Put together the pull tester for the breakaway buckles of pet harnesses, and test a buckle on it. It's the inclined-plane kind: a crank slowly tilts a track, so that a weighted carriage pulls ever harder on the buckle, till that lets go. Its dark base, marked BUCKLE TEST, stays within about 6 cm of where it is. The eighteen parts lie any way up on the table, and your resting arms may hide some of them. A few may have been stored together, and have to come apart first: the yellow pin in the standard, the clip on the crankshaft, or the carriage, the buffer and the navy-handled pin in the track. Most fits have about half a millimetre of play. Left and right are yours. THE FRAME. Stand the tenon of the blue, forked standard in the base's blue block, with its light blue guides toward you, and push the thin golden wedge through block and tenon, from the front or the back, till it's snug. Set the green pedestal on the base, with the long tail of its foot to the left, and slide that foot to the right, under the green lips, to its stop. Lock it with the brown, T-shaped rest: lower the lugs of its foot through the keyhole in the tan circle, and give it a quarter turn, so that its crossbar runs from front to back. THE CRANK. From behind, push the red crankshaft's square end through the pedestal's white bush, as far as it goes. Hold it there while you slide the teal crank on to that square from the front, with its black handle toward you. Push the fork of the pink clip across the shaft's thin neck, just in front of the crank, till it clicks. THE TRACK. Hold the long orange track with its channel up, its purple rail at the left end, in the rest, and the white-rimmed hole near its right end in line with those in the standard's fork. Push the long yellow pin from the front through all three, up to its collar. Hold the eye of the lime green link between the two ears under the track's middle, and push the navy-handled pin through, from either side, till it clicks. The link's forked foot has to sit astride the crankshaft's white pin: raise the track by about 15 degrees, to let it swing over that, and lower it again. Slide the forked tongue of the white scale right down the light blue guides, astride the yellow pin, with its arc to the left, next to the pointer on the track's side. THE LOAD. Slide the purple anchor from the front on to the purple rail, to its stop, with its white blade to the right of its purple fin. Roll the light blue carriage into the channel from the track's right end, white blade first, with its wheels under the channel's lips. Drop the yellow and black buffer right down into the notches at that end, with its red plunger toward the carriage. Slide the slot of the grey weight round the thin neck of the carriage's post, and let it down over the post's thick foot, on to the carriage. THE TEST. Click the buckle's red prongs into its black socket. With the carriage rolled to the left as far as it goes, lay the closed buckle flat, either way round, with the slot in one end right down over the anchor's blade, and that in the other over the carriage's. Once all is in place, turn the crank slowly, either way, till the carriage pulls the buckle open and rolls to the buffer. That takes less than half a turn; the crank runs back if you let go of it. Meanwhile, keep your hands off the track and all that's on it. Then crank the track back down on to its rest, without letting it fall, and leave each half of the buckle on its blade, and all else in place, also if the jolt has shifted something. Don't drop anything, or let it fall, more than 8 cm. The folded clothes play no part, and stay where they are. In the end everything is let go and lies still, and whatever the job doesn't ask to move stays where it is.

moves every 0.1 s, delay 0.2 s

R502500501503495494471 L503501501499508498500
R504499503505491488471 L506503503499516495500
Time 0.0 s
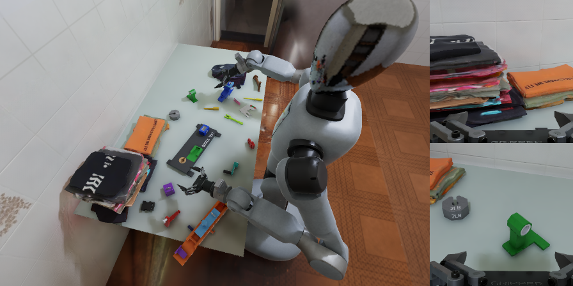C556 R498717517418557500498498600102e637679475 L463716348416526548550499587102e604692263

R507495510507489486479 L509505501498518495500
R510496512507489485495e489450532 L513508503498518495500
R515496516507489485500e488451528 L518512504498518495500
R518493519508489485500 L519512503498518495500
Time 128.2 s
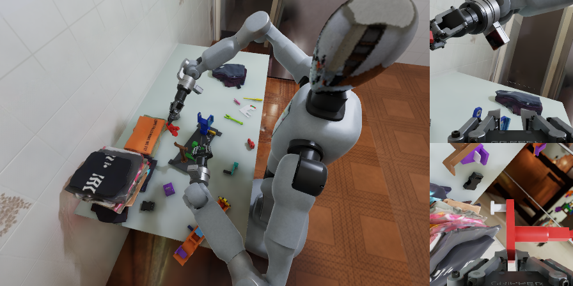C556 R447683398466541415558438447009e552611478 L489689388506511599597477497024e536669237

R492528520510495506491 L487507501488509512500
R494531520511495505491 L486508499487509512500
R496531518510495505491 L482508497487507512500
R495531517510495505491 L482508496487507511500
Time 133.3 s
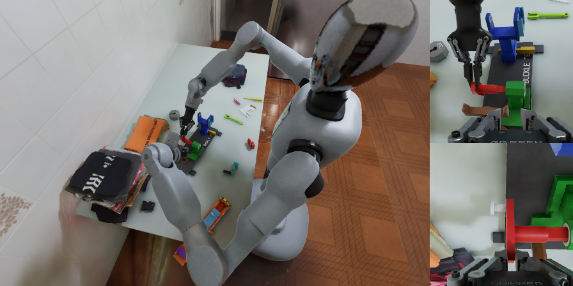C556 R455733413470577443588500453009e545616474 L466700379513575564592515464024e504655253

R507501496
R507501496
R507501496
R507500496
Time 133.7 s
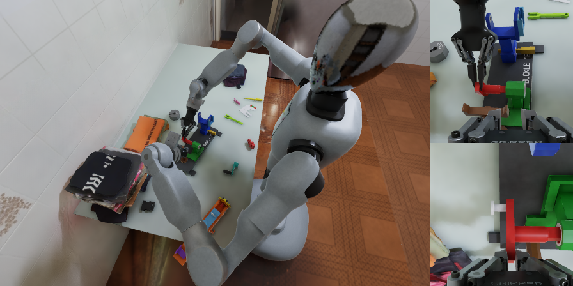C556 R457733412470577443588500453009e546616475 L466700379513575564592515464024e504655253

R506500496
R506500496
R507501496
R506501497
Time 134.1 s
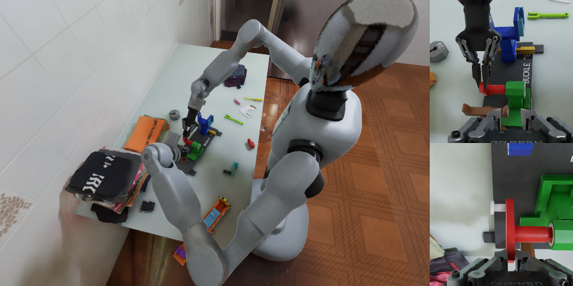C556 R459733411470577443588500453009e547615475 L466700379513575564592515464024e504655253

R506501496
R507500496
R507501496
R507501496
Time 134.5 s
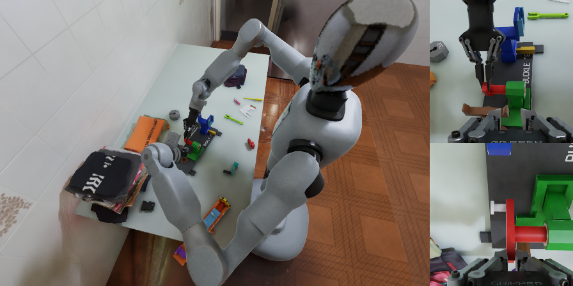C556 R461733410470577443588500453009e548615476 L466700379513575564592515464024e504655253

R508501496
R507501496
R507501496
R508501496
